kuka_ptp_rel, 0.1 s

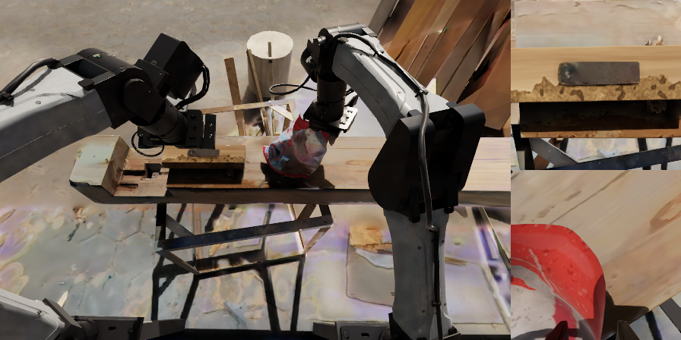R joints 16 138 132 -90 9 48, 434 -208 95, -5 -18 -98, -53 -83 18, 24. L joints -32 102 91 -58 -12 -29, 369 117 172, 41 0 -91, 0 -100 0, 97. Camera 53 -39 585, 50 2 -86, 2 -100 -1

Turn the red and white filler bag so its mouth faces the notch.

R: PTP_REL {A1 -0.74, A2 -0.23, A3 -0.49, A4 0.85, A5 0.16, A6 -4.88}
R: GRIP(0.0)
L: GRIP(98.0)
